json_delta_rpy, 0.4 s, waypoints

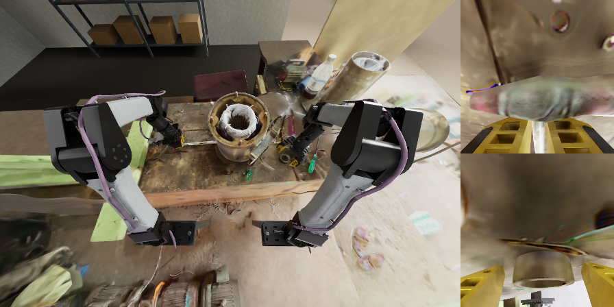R 305 -266 16, -28 39 -88, -82 -58 1, 69. L 378 237 25, -6 -23 -97, 99 11 -8, 11. Camera 55 -16 575, 44 2 -90, 0 -100 -2

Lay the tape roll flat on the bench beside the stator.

{"right": {"position": {"x": 23.6, "y": 7.0, "z": 38.4}, "rotation": {"roll": 1.0, "pitch": 0.7, "yaw": -6.1}, "grip": 0.81}, "left": {"position": {"x": -0.1, "y": 0.0, "z": 0.0}, "rotation": {"roll": 0.0, "pitch": 0.0, "yaw": 0.1}, "grip": 0.00}}
